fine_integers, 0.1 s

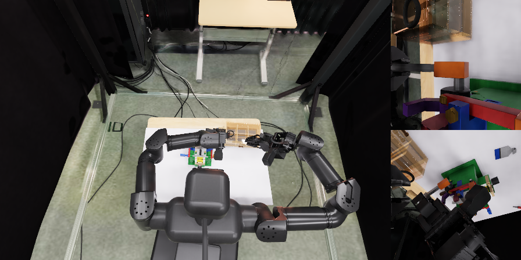R 403 -241 277, 31 71 -64, 34 55 77, 13. L 521 -90 135, 58 -1 -82, 3 100 1, 10. Camera -88 36 1337, 46 1 -89, 3 -100 1
40256,-24139,27702,6757,26414,12672,1333,52128,-8974,13529,463,25280,-13,966

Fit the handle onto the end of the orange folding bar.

40263,-24142,27707,6754,26412,12668,1270,51920,-8891,13348,459,25285,13,0
